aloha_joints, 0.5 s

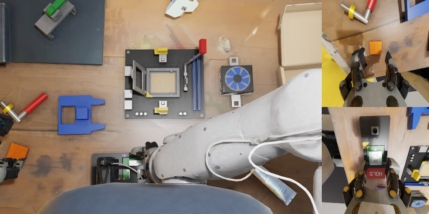R joints 21 -96 -57 -111 9 12 11, 215 38 56, -2 35 -94, 100 8 1, 54. L joints -15 -3 65 -126 11 28 -18, 220 339 51, 30 -7 -95, -25 -97 0, 55. Camera 197 -6 1036, 16 1 -99, 6 -100 0
[-0.259, -0.053, 1.135, -2.205, 0.191, 0.488, -0.317, 0.46, 0.369, -1.680, -1.001, -1.945, 0.151, 0.216, 0.196, 0.45]

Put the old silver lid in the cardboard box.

[-0.259, -0.053, 1.135, -2.205, 0.191, 0.488, -0.317, 0.47, 0.306, -1.709, -1.022, -1.888, 0.140, 0.221, 0.186, 0.38]
